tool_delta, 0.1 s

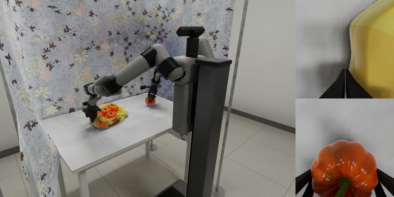R 24 565 1513, -24 97 3, 10 -1 100, 77. L -366 576 1147, -10 99 14, 78 0 62, 1. Camera 616, 0 34 94, 100 0 0

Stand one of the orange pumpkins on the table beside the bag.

R498499508501500499491 L500500500500500500499
